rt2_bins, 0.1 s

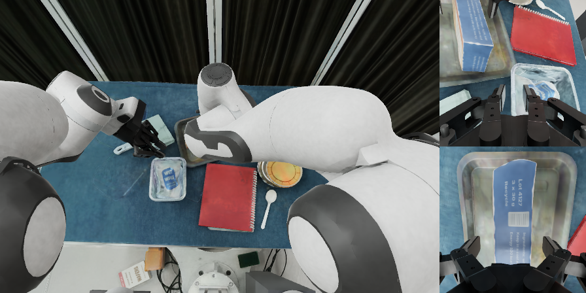R 557 -6 71, 8 3 -100, -94 -32 -9, 85. L 467 161 99, -21 -62 -76, -96 -1 28, 26. Camera 178 -24 843, 38 -1 -93, 2 -100 1

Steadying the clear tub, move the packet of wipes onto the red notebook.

0 126 129 139 127 128 130 1 126 125 121 128 128 128 177
